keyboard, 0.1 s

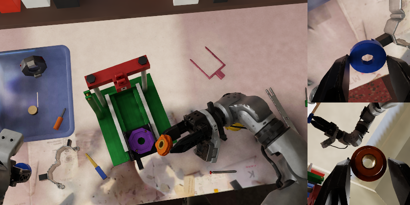R 30 706 112, -85 -17 -49, 44 -74 -51, 44. L -312 810 63, 11 99 9, 96 -8 -28, 44. Camera 899, 0 96 27, 100 0 0

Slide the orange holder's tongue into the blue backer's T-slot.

R> x43 L> d13 r10 w7 i4 e5 l2 x44
